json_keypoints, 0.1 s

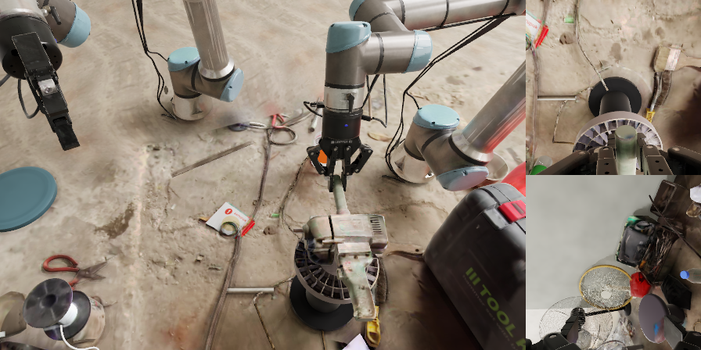R 692 -134 601, 56 74 -37, -14 -36 -92, 88. L 414 204 309, 39 17 -91, -41 91 0, 23. Camera 926 230 943, -59 -23 -78, -36 93 0
{"right": {"points": [623.9, -222.8, 645.1, 699.0, -115.0, 650.6, 684.2, -153.3, 551.2]}, "left": {"points": [367.4, 183.3, 418.0, 405.0, 223.9, 309.4, 422.5, 184.5, 309.3]}}

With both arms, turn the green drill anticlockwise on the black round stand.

{"right": {"points": [622.0, -223.2, 648.5, 697.3, -115.6, 654.1, 683.0, -154.0, 554.8]}, "left": {"points": [367.5, 183.1, 418.0, 409.6, 213.6, 309.4, 417.9, 194.9, 309.3]}}
